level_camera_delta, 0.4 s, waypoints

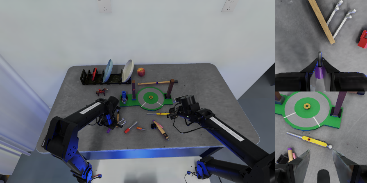R 230 696 422, -18 78 60, 96 0 29, 42. L -160 787 356, -2 100 -1, 90 1 -44, 6. Camera 832, 1 78 63, 100 -1 0

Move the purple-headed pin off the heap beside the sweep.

R500500500500500500499 L492511502501496500494
